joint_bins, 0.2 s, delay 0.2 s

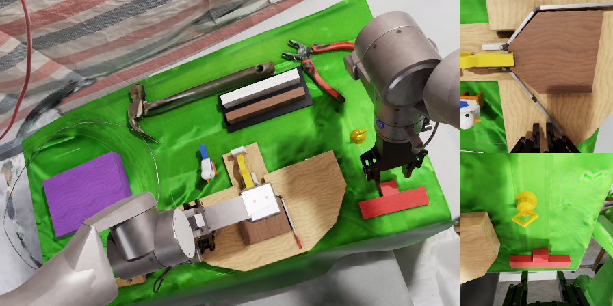R joints 33 28 -57 -55 133 68 -75, 299 -235 64, -41 3 -91, -5 -100 0, 39. L joints -56 19 114 -77 -37 51 -17, 311 87 39, 1 1 -100, -100 -3 -1, 8. Camera 278 -105 713, 21 16 -96, -29 -93 -22

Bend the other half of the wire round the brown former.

128 128 128 128 128 128 128 145 133 123 124 127 126 135 134 30
